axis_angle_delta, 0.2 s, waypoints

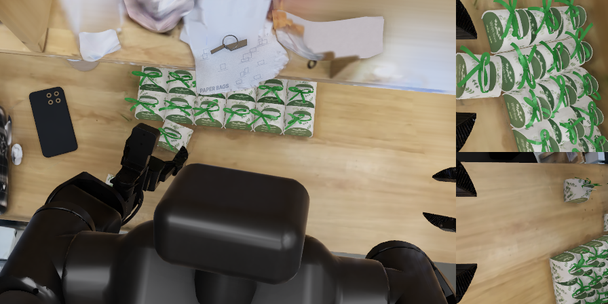R 202 -421 179, 14 63 -77, 98 -21 1, 77. L 270 173 116, 62 -17 -77, -28 -96 -1, 82. Camera 44 1 1267, 19 2 -98, 10 -99 0

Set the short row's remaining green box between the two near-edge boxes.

right position: 0.0 -0.1 0.1; rotation: -0.07 0.22 0.97 0.3
left position: 1.8 -0.5 -2.0; rotation: -0.58 -0.55 -0.60 0.2; gripper: 8.4
